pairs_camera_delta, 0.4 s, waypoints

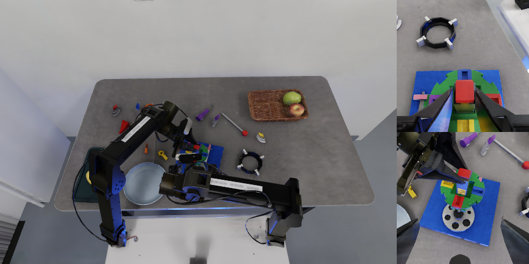R -15 123 788, 1 -23 97, 100 -3 -2, 84. L -14 63 910, 72 52 46, -26 82 -52, 22. Camera 986, -3 -53 -85

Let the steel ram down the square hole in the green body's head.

R: grip=+1 | L: position x=+1 y=+4 z=+6 rotation rx=+0.6 ry=+0.8 rz=-0.3 grip=-22
